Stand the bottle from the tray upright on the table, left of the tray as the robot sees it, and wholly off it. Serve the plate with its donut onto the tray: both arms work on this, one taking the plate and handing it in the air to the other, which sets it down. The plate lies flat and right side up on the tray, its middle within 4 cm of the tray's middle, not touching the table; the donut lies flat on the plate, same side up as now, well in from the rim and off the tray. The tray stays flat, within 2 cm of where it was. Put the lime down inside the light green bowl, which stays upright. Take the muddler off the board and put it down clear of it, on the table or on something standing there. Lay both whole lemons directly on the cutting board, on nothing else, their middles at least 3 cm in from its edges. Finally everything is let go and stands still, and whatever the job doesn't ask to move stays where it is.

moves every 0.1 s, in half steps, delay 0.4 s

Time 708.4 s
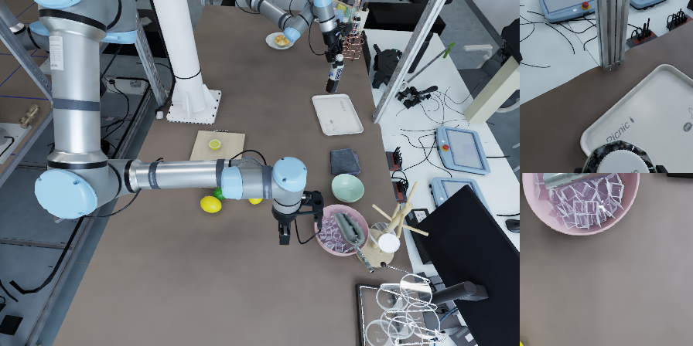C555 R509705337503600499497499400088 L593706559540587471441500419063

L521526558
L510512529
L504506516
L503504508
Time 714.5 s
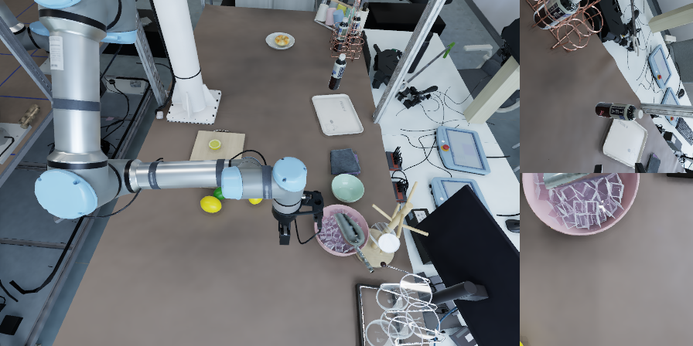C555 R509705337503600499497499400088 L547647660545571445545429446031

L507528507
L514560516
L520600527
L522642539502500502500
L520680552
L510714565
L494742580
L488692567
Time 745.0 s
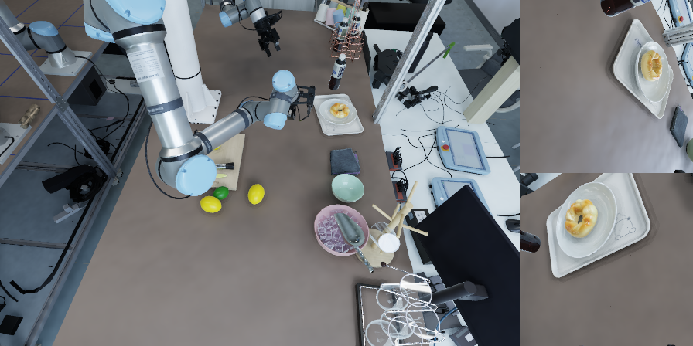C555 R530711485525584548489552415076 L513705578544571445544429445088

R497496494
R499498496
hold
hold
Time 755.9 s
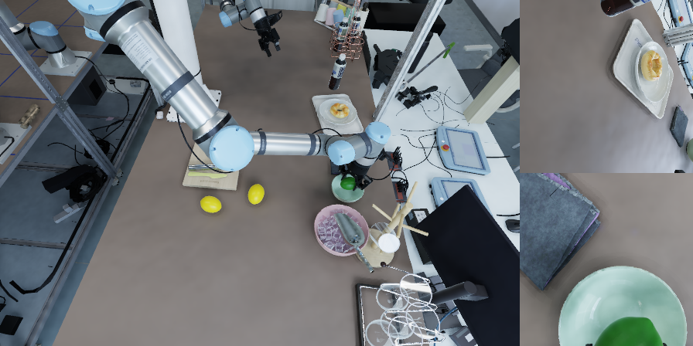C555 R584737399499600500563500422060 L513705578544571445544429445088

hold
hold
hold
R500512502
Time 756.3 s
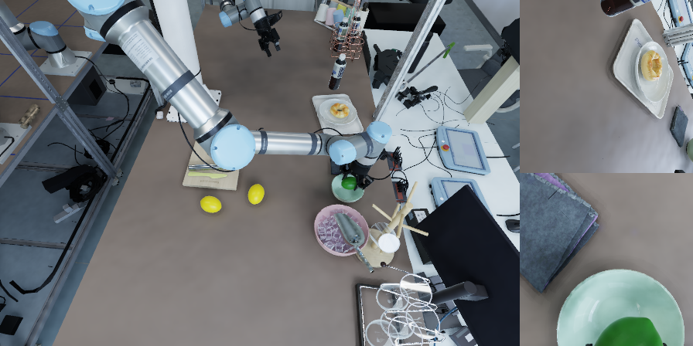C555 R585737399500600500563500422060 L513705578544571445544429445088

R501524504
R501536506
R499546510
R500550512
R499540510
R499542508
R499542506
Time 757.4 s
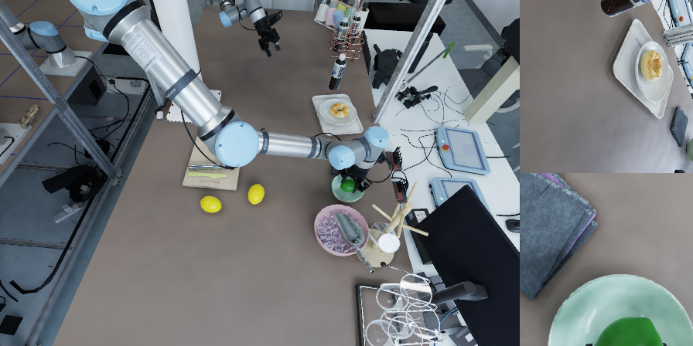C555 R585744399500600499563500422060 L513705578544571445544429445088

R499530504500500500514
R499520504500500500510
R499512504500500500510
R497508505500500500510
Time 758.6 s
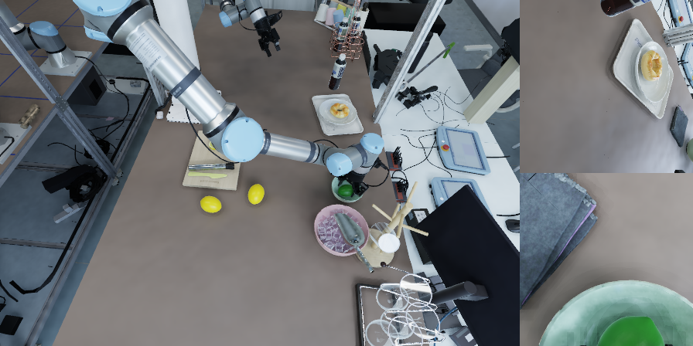C555 R585752400500600499563500422069 L513705578544571445544429445088

hold
R496452499
R494404501
R457378508501508504500
R421368514499516506500
R386372521497522508493
R360378527496526511493
R386410521497522508490
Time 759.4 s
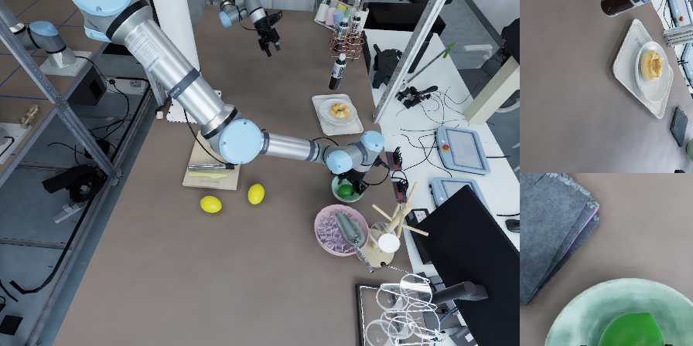C555 R585748401500600499563500422069 L513705578544571445544429445088

R380412524497522508490
R374412525497524508494
R362404526496526511494
R351396530496530511500
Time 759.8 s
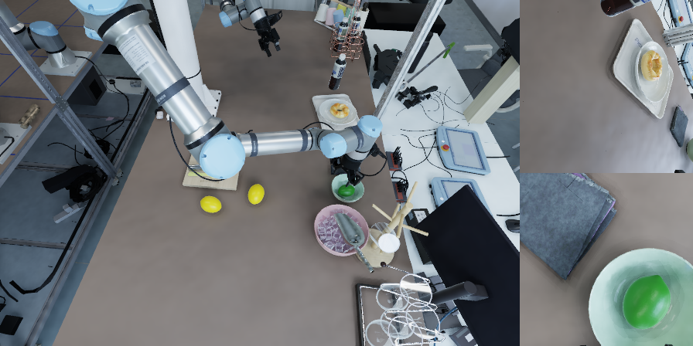C555 R573733403496600499557501418068 L513705578544571445544429445088

R382418523497522508494
R378416526497524508494
R375416527498524510495
R361406529496526511493
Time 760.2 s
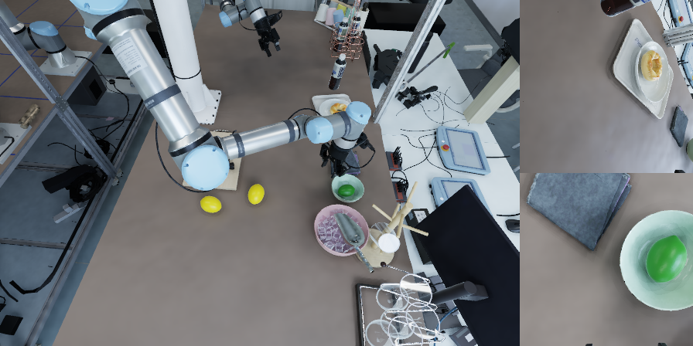C555 R558722406492600498548502412060 L513705578544571445544429445088

R349400532496528513495
R382422525495522509500
R418446518497516507500
R453470511499510504500
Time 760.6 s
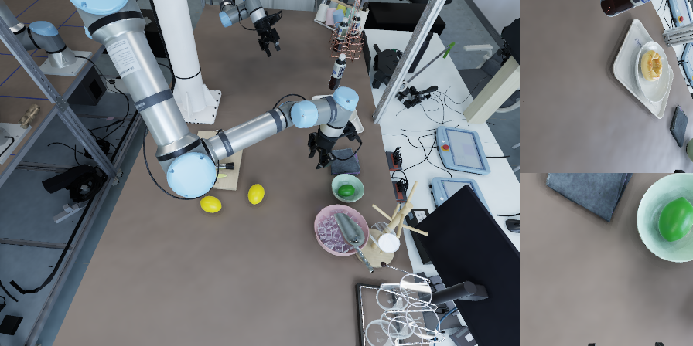C555 R543712409488599497539502408054 L513705578544571445544429445088

R477484505
R488492504
R494496503
hold
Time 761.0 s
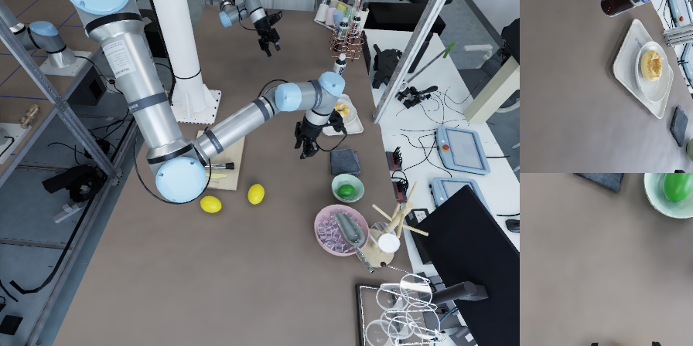C555 R528702412484599497530502404050 L513705578544571445544429445088

hold
hold
hold
hold
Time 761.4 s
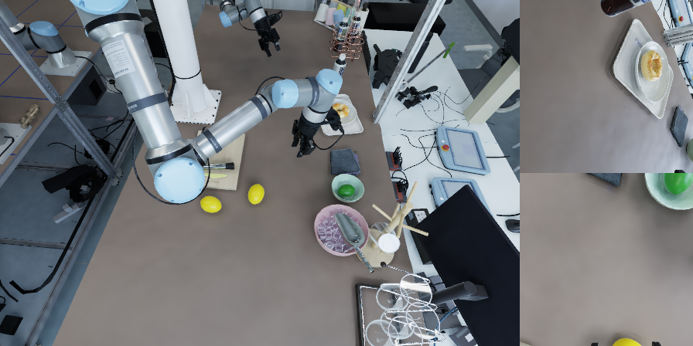C555 R526700413483598497528502404050 L513705578544571445544429445088

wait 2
R496510501
R477532509498500500500
R448564520496504503500
R410600533494506503500
R369628546493510505500
R330650555493512505500
R295658561493516505500
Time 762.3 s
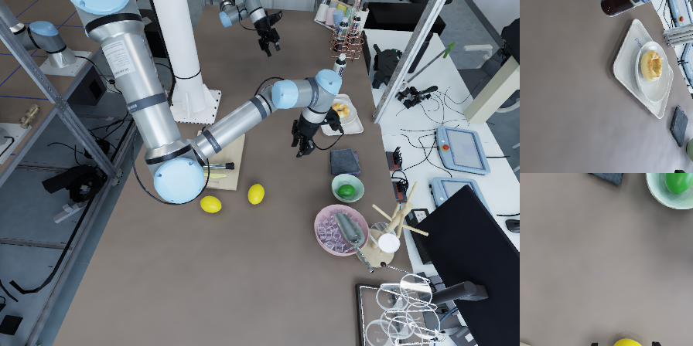C555 R525702413483598497528502404050 L513705578544571445544429445088

R331620547495512505500
R311614546497514505500
R292600545497516505500
R266592547499518504500
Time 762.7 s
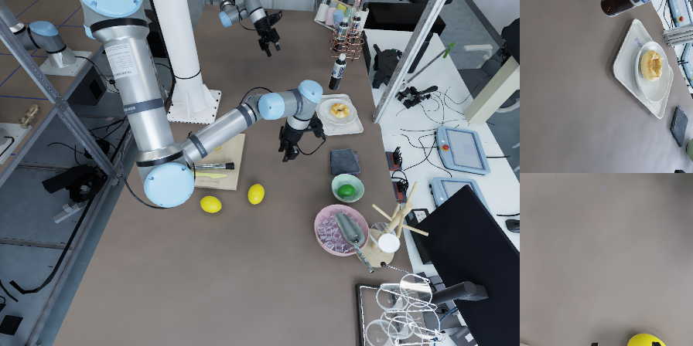C555 R511716418481598495524500403050 L513705578544571445544429445088

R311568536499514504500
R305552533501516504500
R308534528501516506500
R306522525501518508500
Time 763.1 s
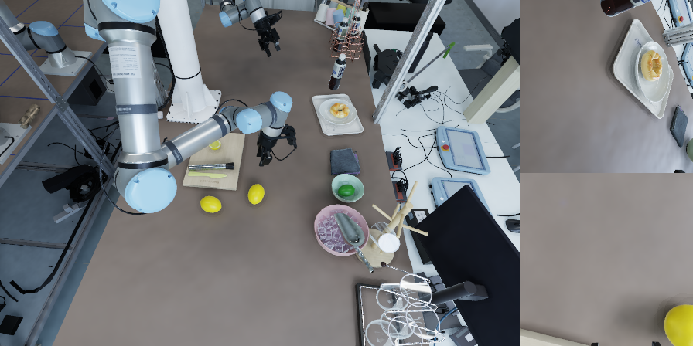C555 R488731424479598494518498402050 L513705578544571445544429445088

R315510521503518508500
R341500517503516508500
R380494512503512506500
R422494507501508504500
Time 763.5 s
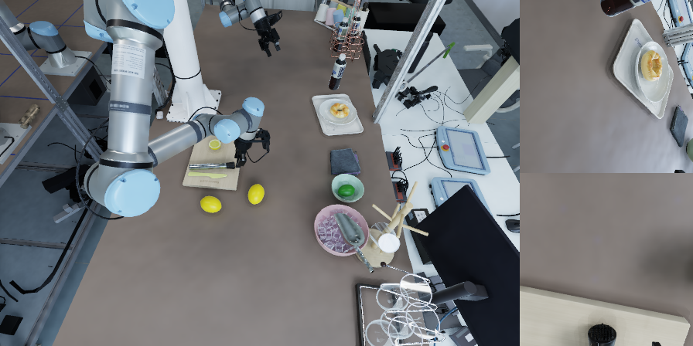C555 R464739428476597496512498401050 L513705578544571445544429445088

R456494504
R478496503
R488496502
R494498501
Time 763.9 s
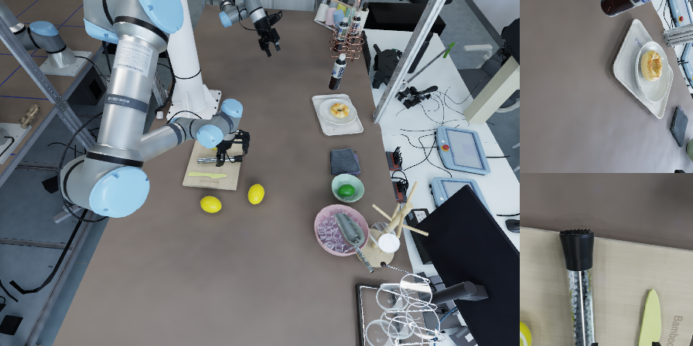C555 R444740430473596498505500400050 L513705578544571445544429445088

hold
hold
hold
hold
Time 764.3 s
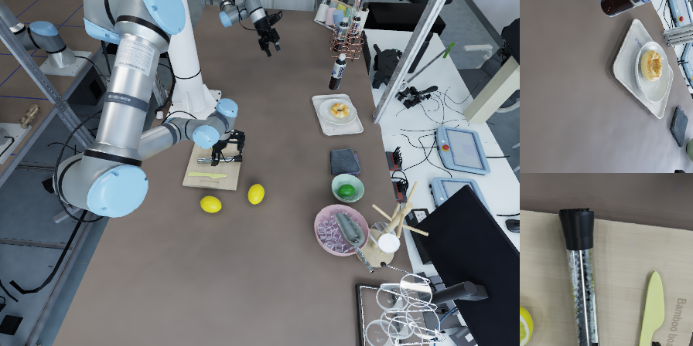C555 R441740431472596499504500400050 L513705578544571445544429445088

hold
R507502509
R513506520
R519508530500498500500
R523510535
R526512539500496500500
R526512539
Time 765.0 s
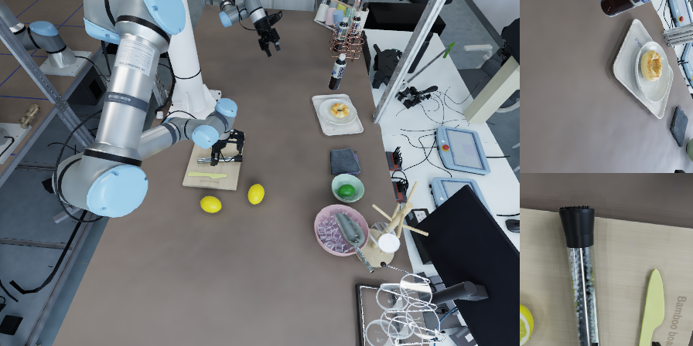C555 R440740431473596499504500400050 L513705578544571445544429445088

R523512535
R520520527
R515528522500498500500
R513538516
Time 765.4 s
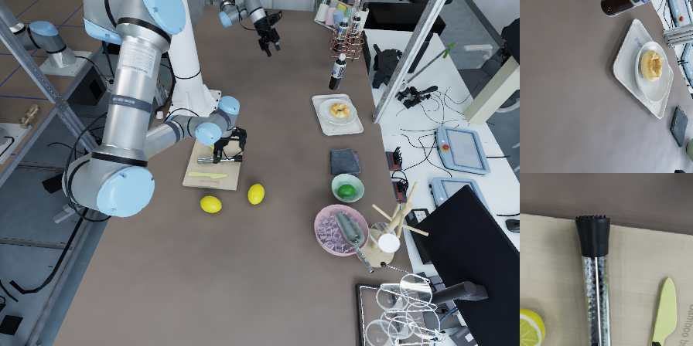C555 R443741435473596498505500400050 L513705578544571445544429445088

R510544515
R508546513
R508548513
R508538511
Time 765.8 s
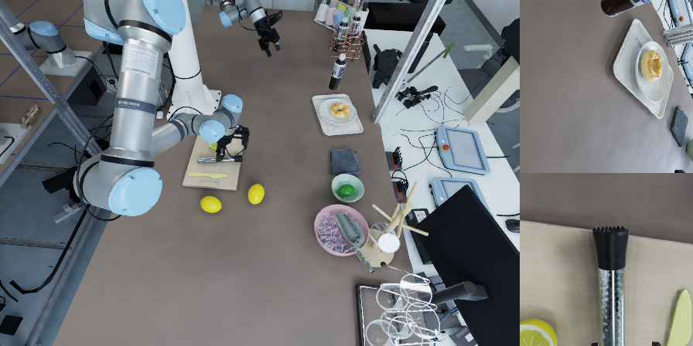C555 R445743439473596498506500400050 L513705578544571445544429445088

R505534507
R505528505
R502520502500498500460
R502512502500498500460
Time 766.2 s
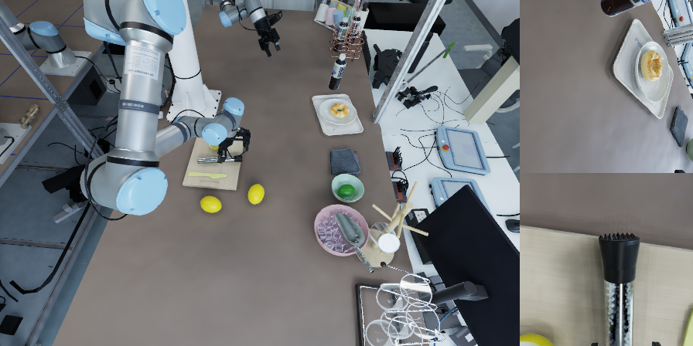C555 R446748440473596498506500400050 L513705578544571445544429445088

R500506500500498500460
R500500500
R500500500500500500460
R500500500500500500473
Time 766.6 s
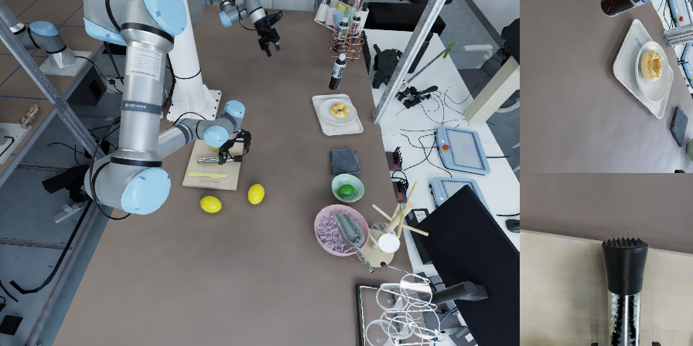C555 R446751441473596498506500400050 L513705578544571445544429445088

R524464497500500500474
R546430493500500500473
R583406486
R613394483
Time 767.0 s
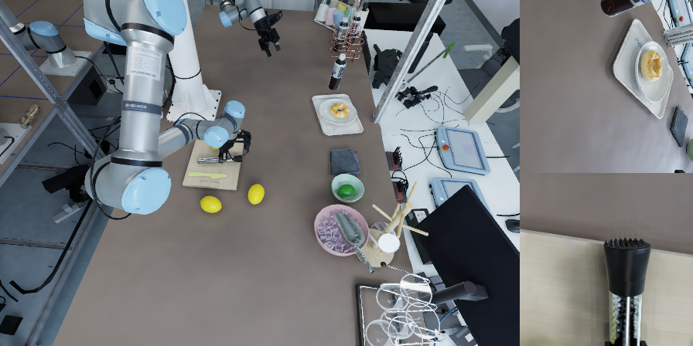C555 R446751441473596498507500400027 L513705578544571445544429445088

R634390478
R646390476
R614416481
R581442486
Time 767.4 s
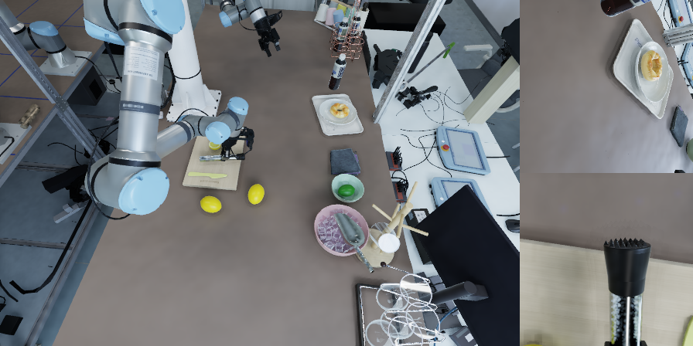C555 R451745440473596498507499400027 L513705578544571445544429445088

R547466493
R524482497
R512492498
R506496499
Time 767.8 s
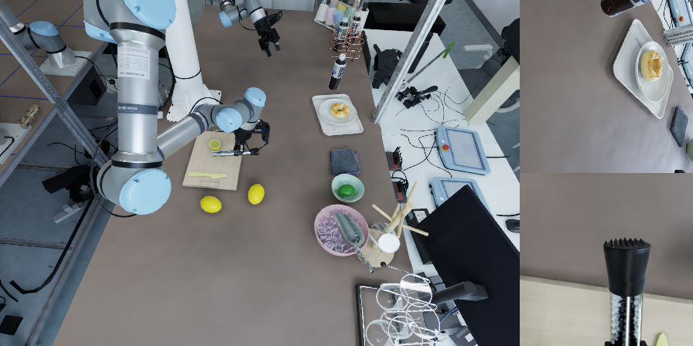C555 R467733437473596498507499400027 L513705578544571445544429445088

hold
hold
hold
hold
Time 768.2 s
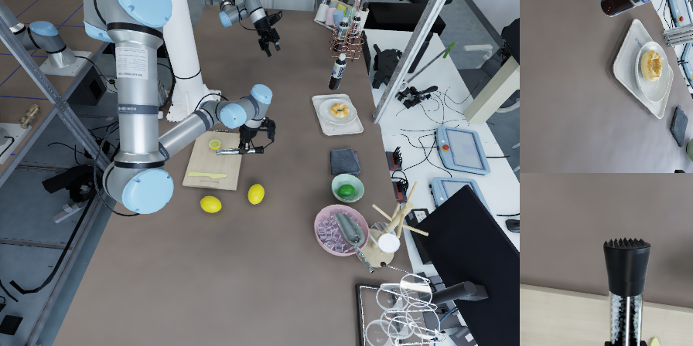C555 R471730437473596498507500400027 L513705578544571445544429445088

hold
R508510499
R534530495
R572558491
R611586486
R646604478
R666612474
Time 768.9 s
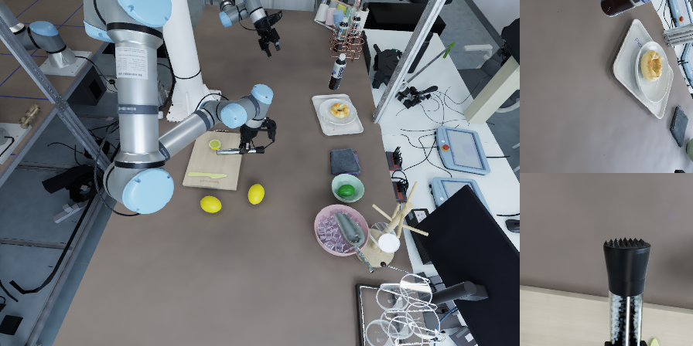C555 R472730437473596498507500400027 L513705578544571445544429445088

R671606469
R657592471
R626568475
R584544484
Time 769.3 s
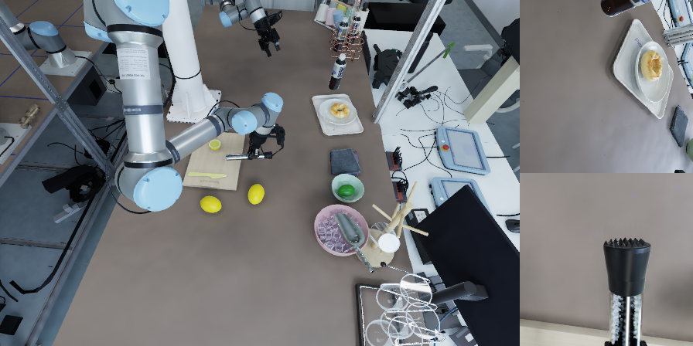C555 R483739435473596498507500400027 L513705578544571445544429445088

R551524488
R525512494
R514504498
R506502499
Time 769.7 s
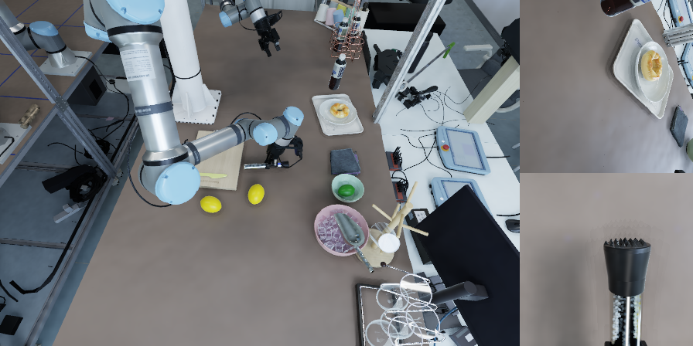C555 R501751432473596498507500400027 L513705578544571445544429445088

hold
hold
hold
hold
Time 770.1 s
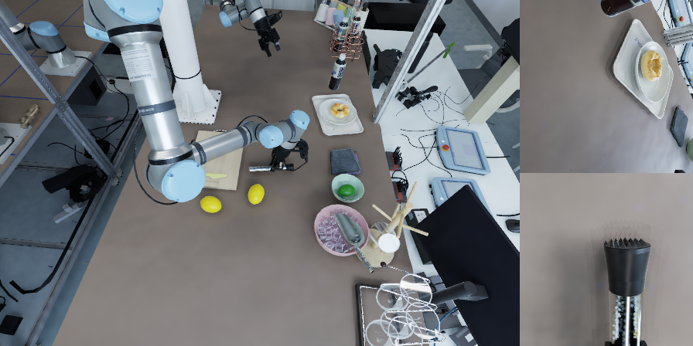C555 R506753431473596498507500400027 L513705578544571445544429445088

hold
R500506500
R500514500
R500514500500500500516
R498514500500500500516
R498510502500500500516
R498506502500500500516
R498504500500500500516
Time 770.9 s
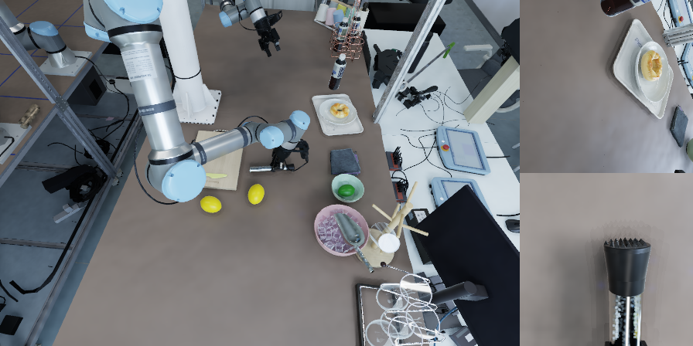C555 R507754430473596498507500400027 L513705578544571445544429445088

hold
hold
hold
hold
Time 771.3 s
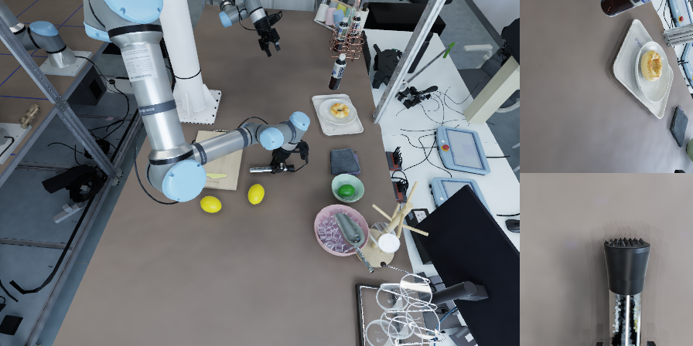C555 R507755430473596498507500400042 L513705578544571445544429445088

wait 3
R500456500500498500505
R498410498500498500505
R487390484502484498515
R475382469505470495515
R463398455507456493520
R456414446509446491518
R453428442509442491519
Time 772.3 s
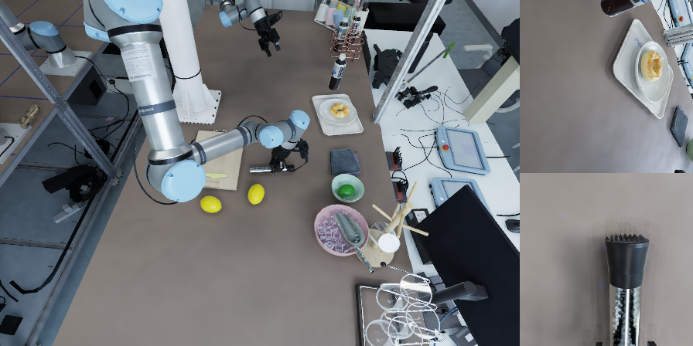C555 R506751430473596498507500400044 L513705578544571445544429445088

R451436441509440491515
R451440439508440489518
R451442439508438489515
R451442439508438489518
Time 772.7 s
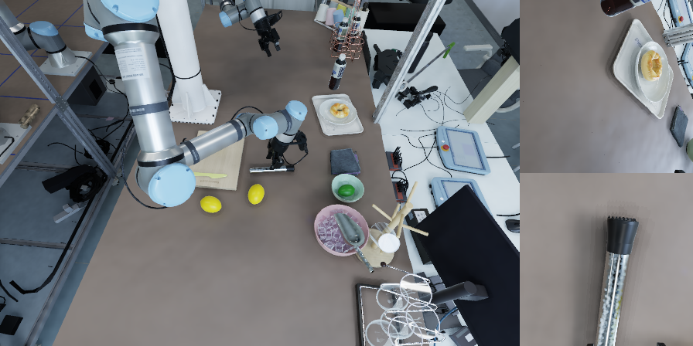C555 R502739426475597496523502403060 L513705578544571445544429445088

R451442439508438489515
R463454453507454493511
R475468469503468495508
R487480482502482498500
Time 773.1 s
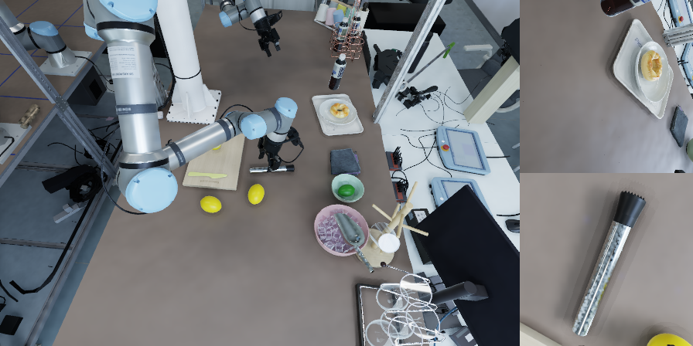C555 R496732418481598494547504412075 L513705578544571445544429445088

R495488493502490498500
R499494496
R500496498
hold
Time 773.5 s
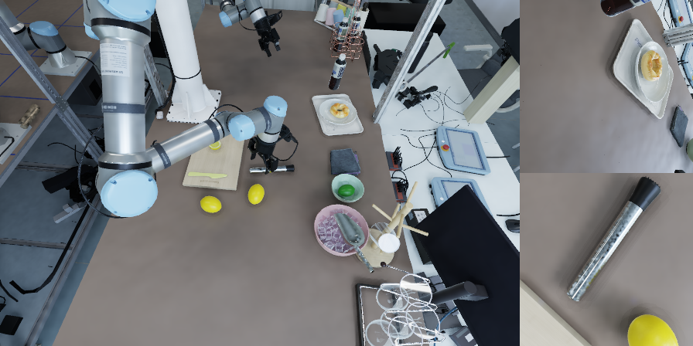C555 R491727412485599493564504423088 L513705578544571445544429445088

hold
hold
hold
R501504496500498500500
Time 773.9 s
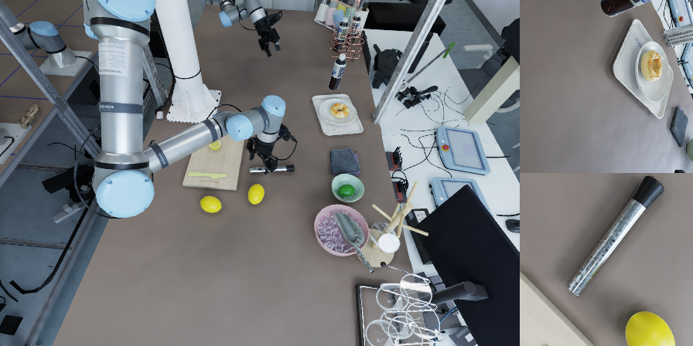C555 R490726411486599493567504426088 L513705578544571445544429445088

R503514479502486498500
R504528457505470495500
R504544429509452493500
R500556405511434490500
R494562388510424488500
R488564376510418488500
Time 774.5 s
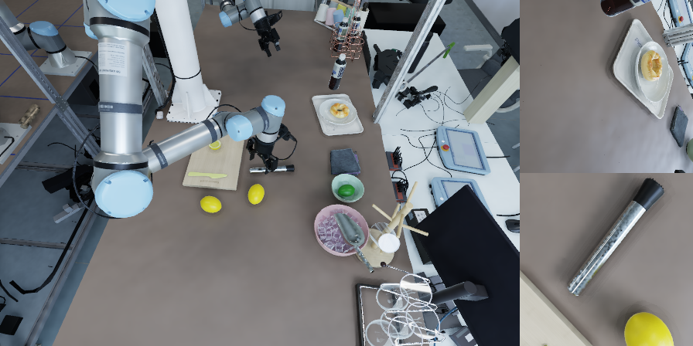C555 R491726411487599494568504427087 L513705578544571445544429445088

R482558377508420489500
R478550390506428489500
R479536412505444491500
R485524442503462493500
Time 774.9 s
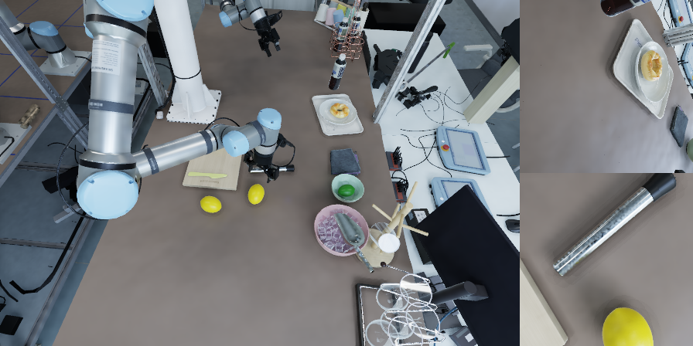C555 R491732401492600495584504446087 L513705578544571445544429445088

R491514463501478496500
R495508481502490498500
R496506488
R497504494
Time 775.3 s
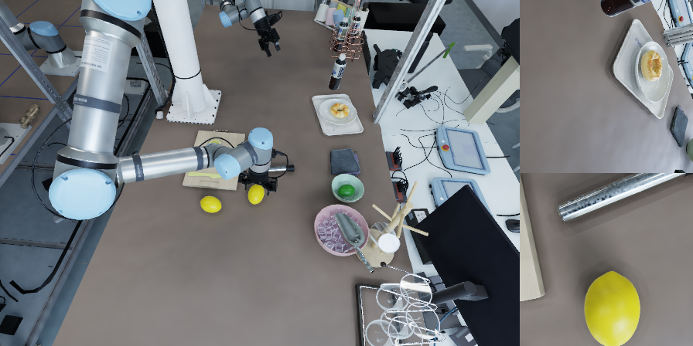C555 R489738388498600497597501474087 L513705578544571445544429445088

R497504496
R498502498
hold
hold
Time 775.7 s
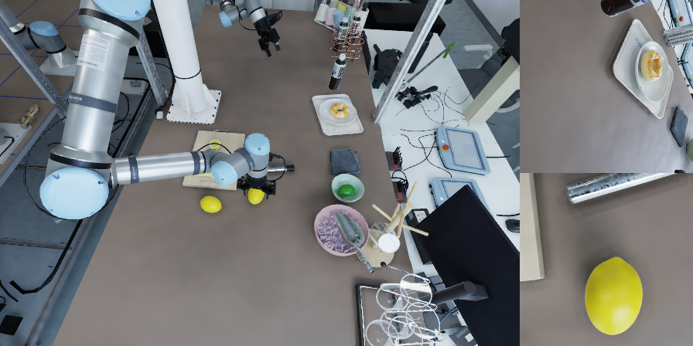C555 R488739385500600498598500481087 L513705578544571445544429445088

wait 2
R499510508
R500518516
R500526524
R501532532
R501534534
R499536536
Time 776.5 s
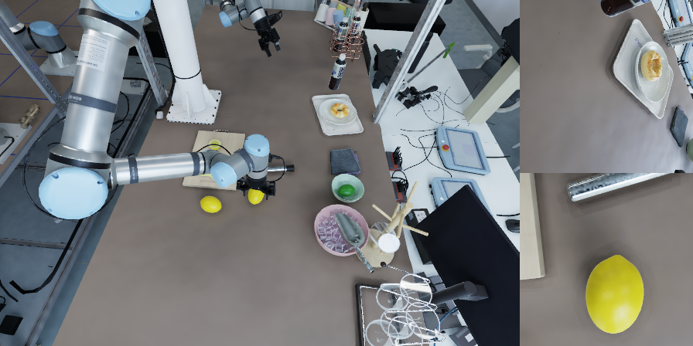C555 R488739385500600498598500480087 L513705578544571445544429445088

R501538534
R500540530
R502542528
R504542526
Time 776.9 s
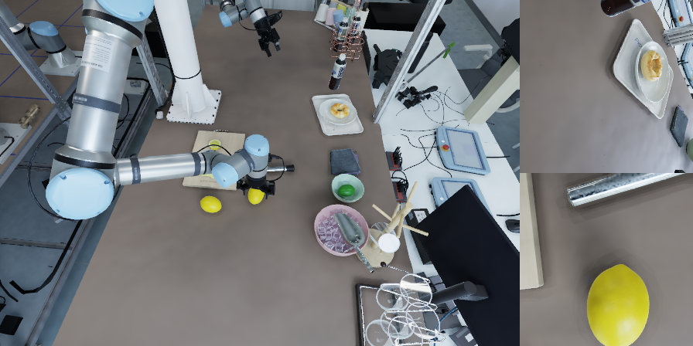C555 R487743388500600498598500480087 L513705578544571445544429445088

R504544526
R504544526
R503538522
R503534520
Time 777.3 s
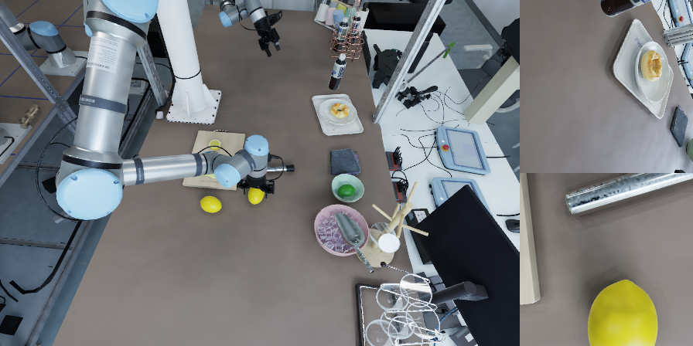C555 R487747391500600498598500480087 L513705578544571445544429445088

R502522514500498500460
R501512510500498500460
R501504506500498500460
R503500506
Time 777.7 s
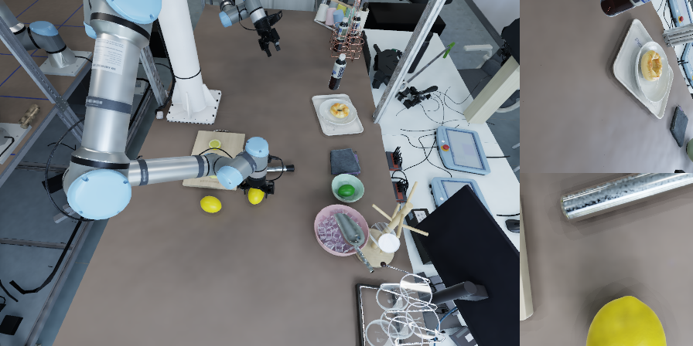C555 R488753394500600498598500480087 L513705578544571445544429445088

R503498504500500500460
R503500504500500500460
R482460517500506500460
R464426532500510500460
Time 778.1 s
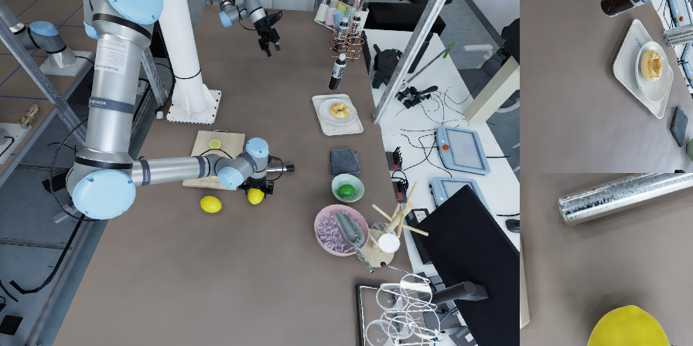C555 R488754395500600498598500481072 L513705578544571445544429445088

R435402556500520500460
R412392574500526500490
R396390588500530500490
R387390596500534500490
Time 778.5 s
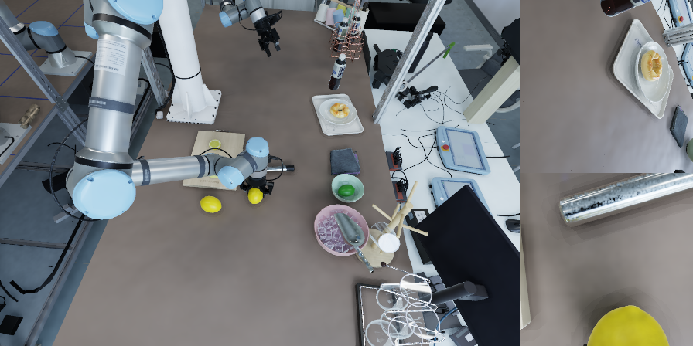C555 R487753395499600498598500480063 L513705578544571445544429445088

R412416576500526500490
R439442553500518500490
R466466531500510500490
R482482517
